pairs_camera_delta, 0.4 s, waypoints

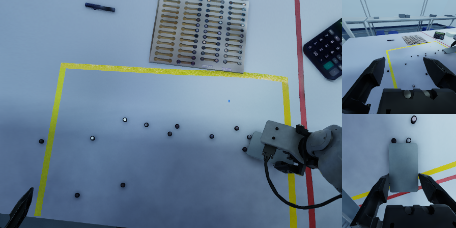R 249 85 651, -15 19 97, 40 -89 23, 62. L -275 116 486, 38 -80 46, 92 37 -13, 80. Camera 691, -1 -25 -97

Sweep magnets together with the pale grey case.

R: position x=-34 y=-26 z=+11 rotation rx=+0.1 ry=-1.4 rz=-7.6 grip=-41 | L: position x=+0 y=+0 z=+0
